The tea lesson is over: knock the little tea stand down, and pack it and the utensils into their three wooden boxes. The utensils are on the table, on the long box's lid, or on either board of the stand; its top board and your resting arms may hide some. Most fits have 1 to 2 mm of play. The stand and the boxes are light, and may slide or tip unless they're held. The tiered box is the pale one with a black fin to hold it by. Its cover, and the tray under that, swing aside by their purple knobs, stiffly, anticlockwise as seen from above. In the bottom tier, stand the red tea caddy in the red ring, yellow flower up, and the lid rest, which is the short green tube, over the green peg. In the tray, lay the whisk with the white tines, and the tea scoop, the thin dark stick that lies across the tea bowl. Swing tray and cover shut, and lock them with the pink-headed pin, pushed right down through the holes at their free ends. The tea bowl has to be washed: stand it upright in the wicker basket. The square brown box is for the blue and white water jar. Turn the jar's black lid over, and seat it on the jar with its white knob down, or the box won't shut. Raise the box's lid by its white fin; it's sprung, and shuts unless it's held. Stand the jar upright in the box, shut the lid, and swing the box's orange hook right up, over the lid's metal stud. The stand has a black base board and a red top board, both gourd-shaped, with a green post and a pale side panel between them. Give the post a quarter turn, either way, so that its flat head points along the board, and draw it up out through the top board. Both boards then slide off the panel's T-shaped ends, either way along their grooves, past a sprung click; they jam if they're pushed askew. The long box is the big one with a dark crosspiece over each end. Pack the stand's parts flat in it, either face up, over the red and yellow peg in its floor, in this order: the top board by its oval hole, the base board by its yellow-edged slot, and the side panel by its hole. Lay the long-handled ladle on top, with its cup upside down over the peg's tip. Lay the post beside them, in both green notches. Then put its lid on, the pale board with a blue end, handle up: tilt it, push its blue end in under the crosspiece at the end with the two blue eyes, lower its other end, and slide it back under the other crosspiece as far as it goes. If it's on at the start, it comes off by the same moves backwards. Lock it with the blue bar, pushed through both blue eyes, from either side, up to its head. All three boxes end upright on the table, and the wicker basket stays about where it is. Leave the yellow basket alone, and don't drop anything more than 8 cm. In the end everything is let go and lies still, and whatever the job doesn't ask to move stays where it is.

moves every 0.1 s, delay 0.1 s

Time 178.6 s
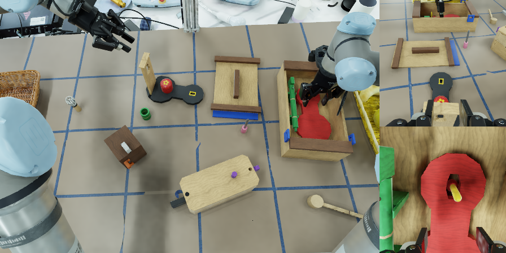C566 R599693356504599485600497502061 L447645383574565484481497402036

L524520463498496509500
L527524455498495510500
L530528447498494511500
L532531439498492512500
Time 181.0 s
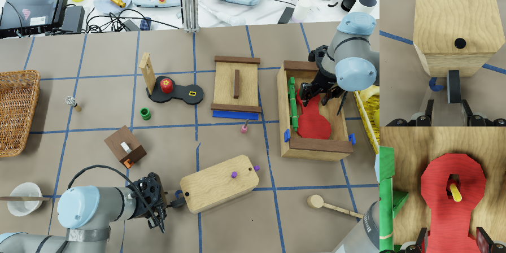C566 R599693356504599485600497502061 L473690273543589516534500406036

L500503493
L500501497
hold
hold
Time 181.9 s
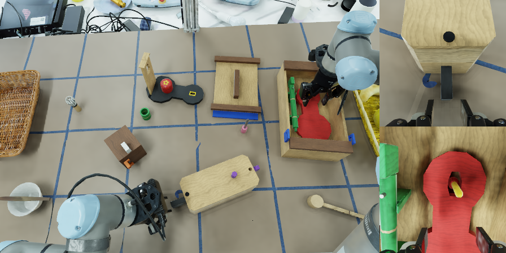C566 R598690355504599485600497502053 L473691271543589516535500406036

R477457486500500500488
R484470490
R490482494
R495491497
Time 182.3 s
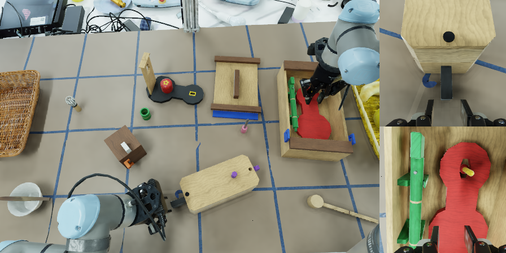C566 R593680351504599485600497502034 L473691271543589516535500406036

R497495499
R499497500
hold
R486495496501499500500
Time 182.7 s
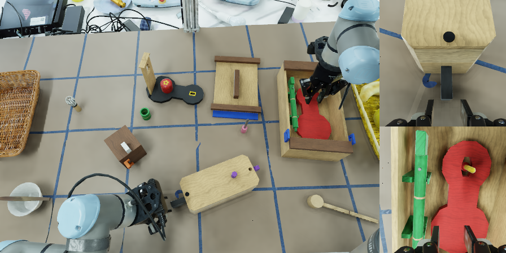C566 R592679351504599485600496502034 L473691271543589516535500406036

R452487482502495500500
R406476457505490500500
R362467424507484501500
R380472431506486501500
R412479445505490501500
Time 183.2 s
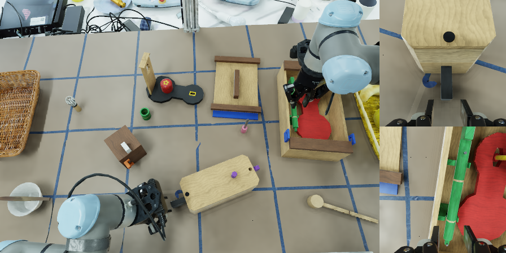C566 R573673342505599488600496509034 L473691271543589516535500406036

R402479424506487502500
R389478396507484504500
R406482408506486503500
R431487428504490503500
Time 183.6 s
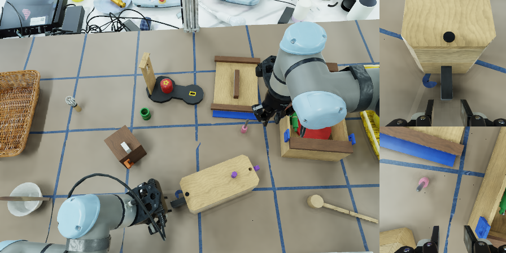C566 R548668324504600494598497520034 L473691271543589516535500406036

R434489416504489503500
R438491409504488504500
R444493413504488504500
R460495433503491503500
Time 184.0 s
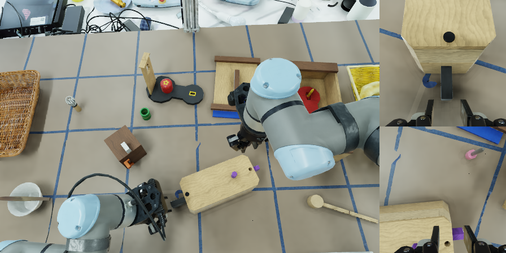C566 R530664304502600498596499529034 L473691271543589516535500406036

R476498457502494502500
R488499477501497501500
R494500488
R497500494
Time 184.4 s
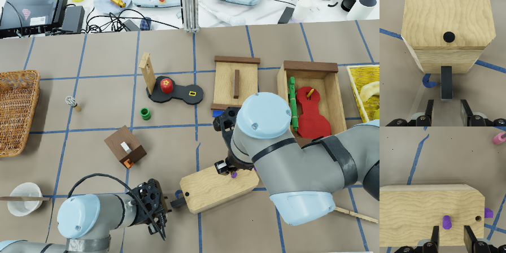C566 R523663291500600500594500535034 L473691271543589516535500406036

R498500497
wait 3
R500506499 L502505500
R500511499 L504509501
R500516499 L507513502
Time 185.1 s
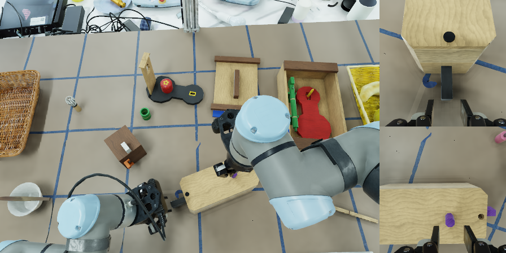C566 R522664290500600500594500535034 L473691271543589516535500406036

R500519500 L508516502
R500522500 L510518503
R500523500 L510520503
R500522500 L509519503
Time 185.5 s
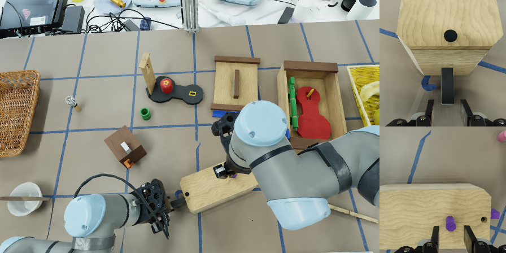C566 R522668290500600500594500535034 L475694272543589516535500406036

R500522500 L510519503
R500523500 L510520503
R501521500 L509518503
R501516500 L507513503
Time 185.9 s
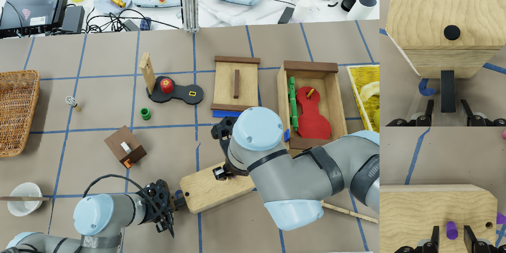C566 R522673290500600500594500535034 L477699272543589516535500406036

R501511500 L504508502
R501505500500500500467 L502504501500500500464
R500502500500500500467 L501501500500500500464
R500500500500500500467 L500500500500500500464
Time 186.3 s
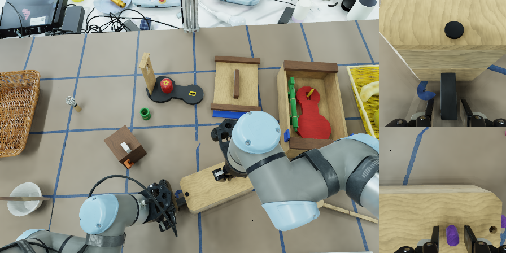C566 R522676290500600500594500535034 L478702273543589516535500406036

hold
R500499500500500500483 L500499500500500500480
R500499499500500500485 L500499500500500500483
R498499505500495500485 L500499500500500500483
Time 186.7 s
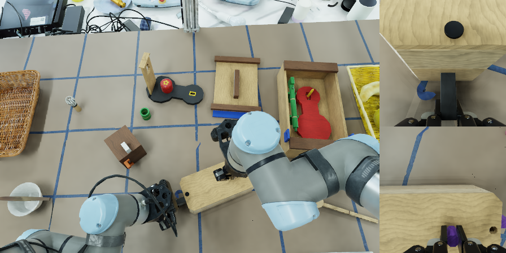C566 R522676290500600501594500535015 L478702273543589516535500406017

R496499511500491500485 L500500500500500500483
R495499513500489500490 L500500501
R493499516500486500490 L500500501
R492499518500484500490
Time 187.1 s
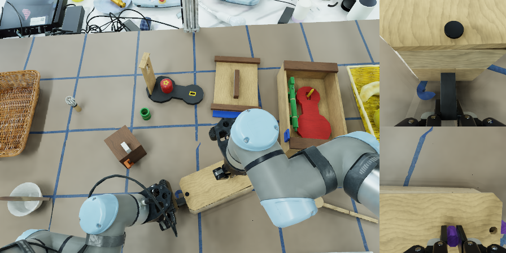C566 R522676292500600500591500541015 L478702273543589516535500406017

R492499517500486500490
R491499518500485499490
R490499518500484499490
R491499516500485499490
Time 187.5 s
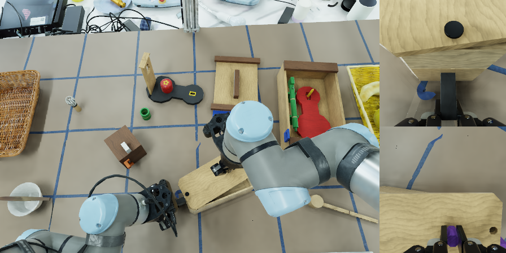C566 R520676296499600500586500552015 L478702273543589516535500406017

R489499517500484500490
R488499517500483500490
R489499515500485500490
R487499516500485500490
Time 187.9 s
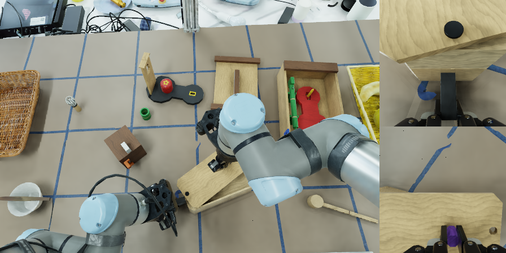C566 R517676300500600500578500562015 L478702273543589516535500406017

R486499516500484500490
R487499514500486500490
R485499514500484500490
R484499514500484500490
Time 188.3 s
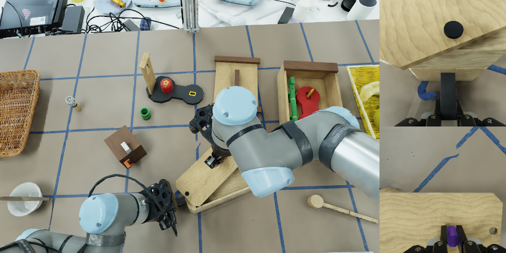C566 R514676303500600500570500572015 L478702273543589516535500406017

R485499513500485500490
R484499513500484500490
R482499513500483500490
R484499511500485500490
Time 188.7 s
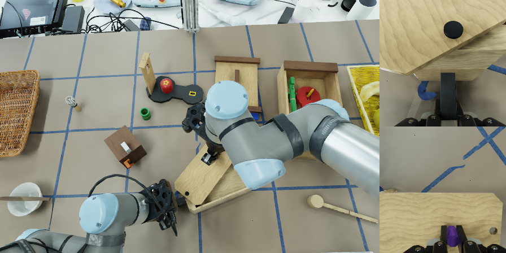C566 R511676306500600500560500580015 L478702273543589516535500406017

R483499511500484500490
R482499511500484500490
R483499509501486500490
R482499509501485500490
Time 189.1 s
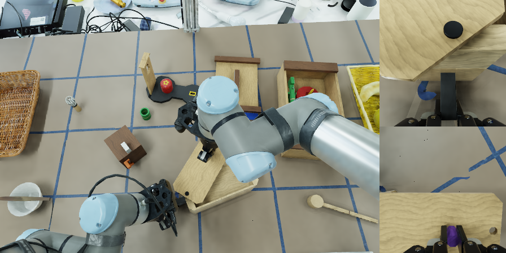C566 R507676309500600500549500587015 L478702273543589516535500406017

R480499509501484500490
R482499508500485500490
R481499508500484500490
R480499507500483500490
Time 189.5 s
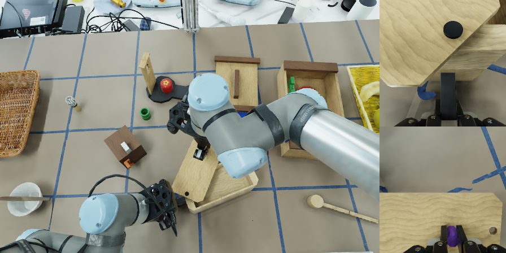C566 R502676311500600500537500593015 L478702273543589516535500406017

R482499506500485500490
R480499505500484500490
R479499505500484500490
R481499504500485500490
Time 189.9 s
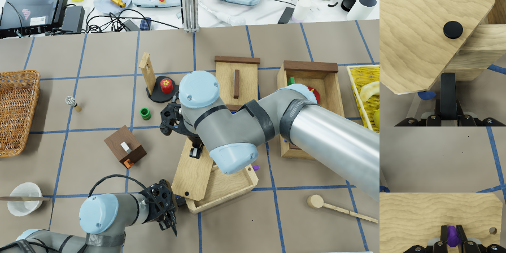C566 R498676312500600500525500597015 L478702273543589516535500406017

R480499503500484500490
R478499503500484500490
R481499502500485500490
R480499501500485500490
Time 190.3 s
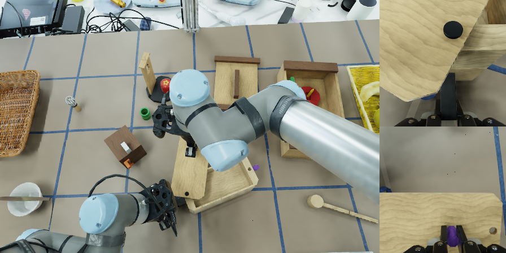C566 R493676313500600500512500599015 L478702273543589516535500406017

R480499500500485500490
R481499500500485500490
R481499499500486500490
R482499499500486500490
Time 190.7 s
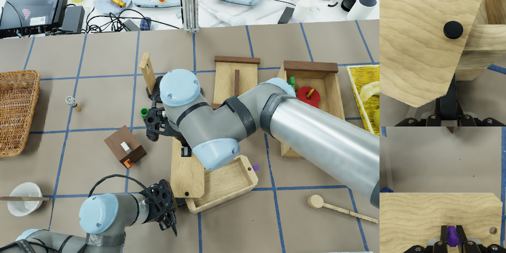C566 R489676313500600500500500600015 L478702273543589516535500406017

R483499498500487500490
R485499498500488500490
R488499498500491500490
R492499498500494500490
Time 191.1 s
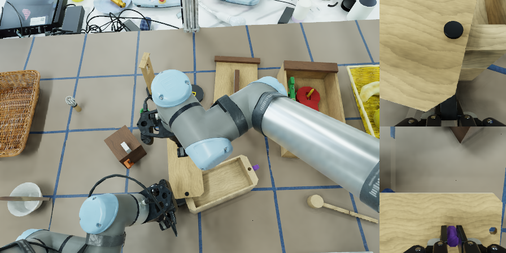C566 R485676313500600500489500599015 L478702273543589516535500406017

R495499499500497500490
R497499499
R498499499
R498500499500499500518
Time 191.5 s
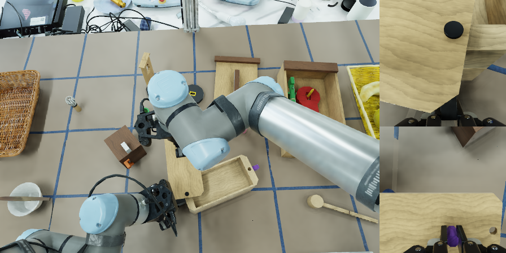C566 R484676313500600500486500599015 L478702273543589516535500406017

R499500499500499500518
R499500499500499500518
R499500500500499500518
R499500500500500500510
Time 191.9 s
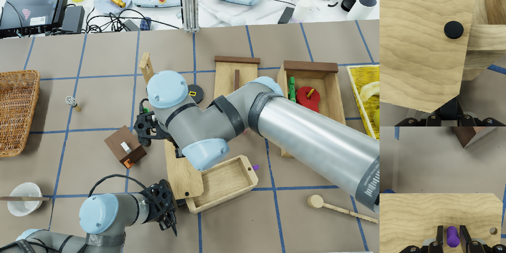C566 R483676313500600500485499599028 L478702273543589516535500406017

hold
R500497500500500500493
R500495500500500500493
R500492500500500500493
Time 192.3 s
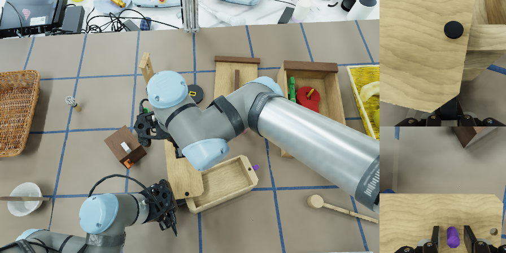C566 R483676313500600500485500599033 L478702273543589516535500406017

R500491500
R499490501
R499490501
R499491501
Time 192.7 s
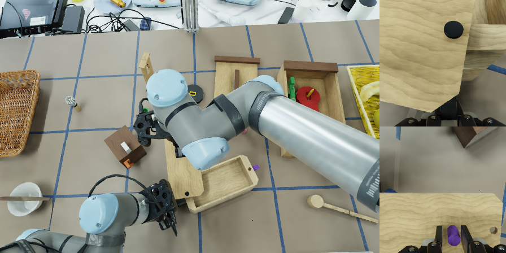C566 R483675313500600500485500599026 L478701273543589516535500406017

R499491500
R499492500
R499492500
R499492500
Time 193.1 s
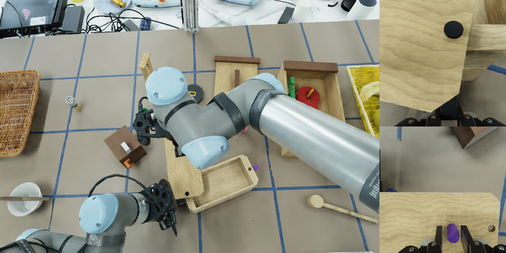C566 R483673313500600500485500599026 L478701273543589516535500406017

R499493500
R500493501
R500493501
R500493501
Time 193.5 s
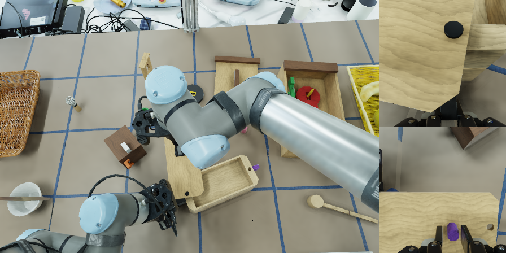C566 R483672313500600500485500599026 L478701273543589516535500406017

R500493501
R500493501
R499493500
R499493500
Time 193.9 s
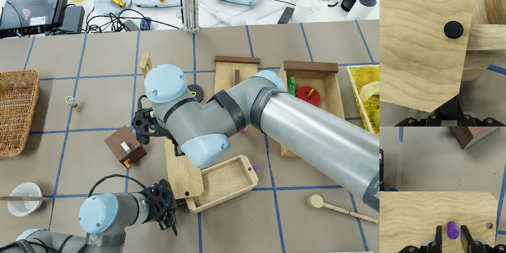C566 R483671313500600500485500599026 L478701273543589516535500406017

R499494501
R499495501
R500496501
R500497500
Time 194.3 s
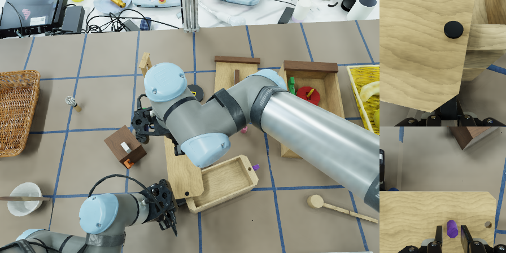C566 R483670313500600500485500599026 L478702273543589516535500406017

R500497500
R500498500
R500498500
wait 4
R507497500499499500500
R525493497498497502500
R551488492497494504500
R577484483496490507500
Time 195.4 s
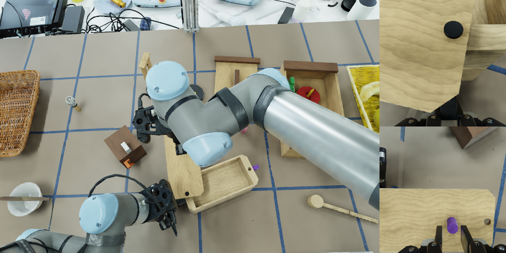C566 R485669312499600500484500599026 L478702273543589516535500406017

R596483473496487509500
R603485463496486511500
R599489457497486512500
R585495456499487512500
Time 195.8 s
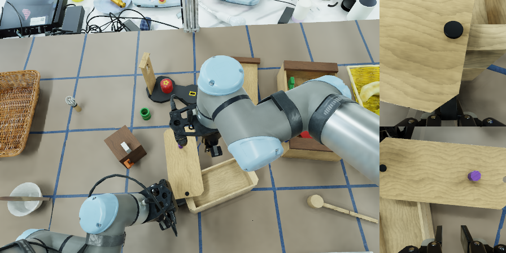C566 R506665307493600496475502597026 L478702273543589516535500406017

R563499463500490509500
R540501474500493506500
R523501484500496504500
R511501491500498502500
